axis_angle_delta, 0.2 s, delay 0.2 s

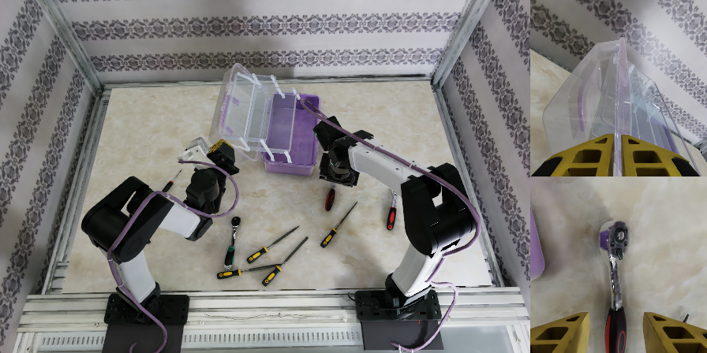R 333 -186 70, 28 -9 -96, -31 -95 0, 33. L 388 119 161, 99 -15 -2, -11 -77 63, 2. Camera -170 2 965, 49 1 -87, -1 -100 -2

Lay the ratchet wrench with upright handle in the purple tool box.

right position: 0.0 0.0 0.0; gripper: 3.2
left position: 0.2 -1.1 0.3; rotation: 0.66 -0.34 -0.67 5.8; gripper: 0.0
